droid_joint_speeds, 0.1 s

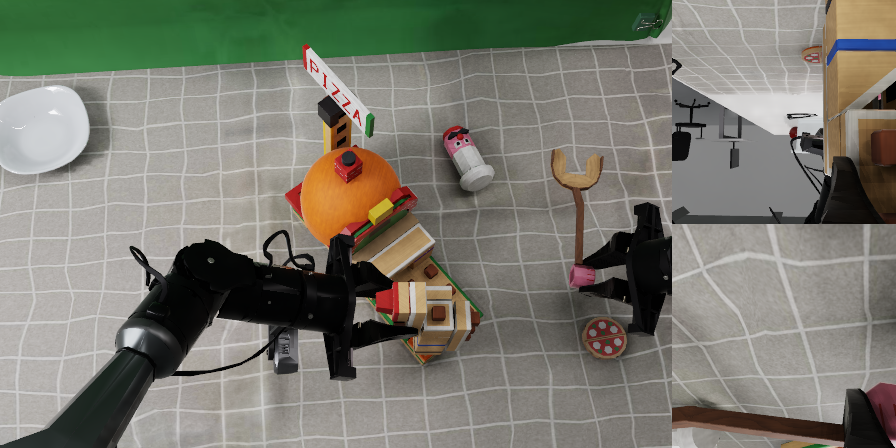R joints -16 104 -65 38 57 65, 362 -278 64, 18 46 -87, -97 23 -8, 26. L joints -25 108 -72 -74 58 -67, 311 -42 145, -6 -88 -48, 100 -7 1, 31. Camera 94 41 929, 38 -3 -92, -7 -100 0

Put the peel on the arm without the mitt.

[0.31, -0.26, 0.33, 0.10, -0.21, -0.02, 0.88, 0.00, 0.00, 0.00, 0.00, 0.00, 0.00, 0.82]
